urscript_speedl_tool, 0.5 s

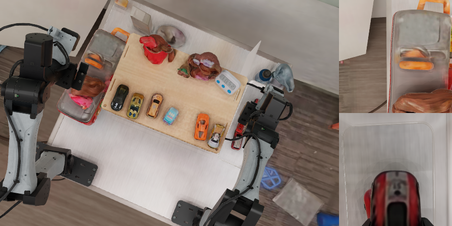R 254 1510 95, 8 94 34, 91 7 -41, 29. L -256 1254 206, 19 89 42, 92 -1 -39, 97. Camera 1567, 0 100 6, 100 0 0

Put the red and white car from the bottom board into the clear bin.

speedl(in_tool([0.000, 0.000, 0.001, -0.01, 0.01, 0.00]), a=5) # right
rq_move(255) # right
speedl(in_tool([0.000, 0.000, 0.000, 0.00, 0.00, 0.00]), a=5) # left
rq_move(1) # left
